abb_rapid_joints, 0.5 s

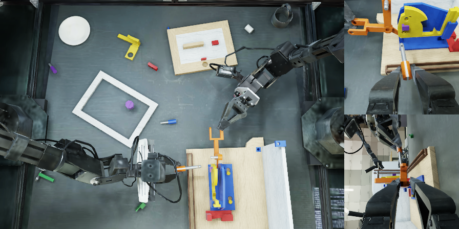R joints -41 25 50 91 83 -81, 6 -128 87, -72 68 -12, 15 0 -99, 13. L joints -22 15 38 -48 -30 32, -108 -12 81, 3 -87 -49, -100 -3 0, 13. Camera -122 3 857, 20 0 -98, 1 -100 0
T_ROB_R: MoveAbsJ [-41.1,25.3,49.8,91.3,82.9,-81.5], vmax, fine, tool0;
T_ROB_R: g_MoveTo 12.8;
T_ROB_L: MoveAbsJ [-22.4,15.1,37.5,-48.4,-29.6,31.9], vmax, fine, tool0;
T_ROB_L: g_MoveTo 13.3;

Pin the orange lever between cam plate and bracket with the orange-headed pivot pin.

T_ROB_R: MoveAbsJ [-39.0,24.2,52.1,93.1,82.6,-83.0], vmax, fine, tool0;
T_ROB_R: g_MoveTo 7.0;
T_ROB_L: g_MoveTo 7.1;
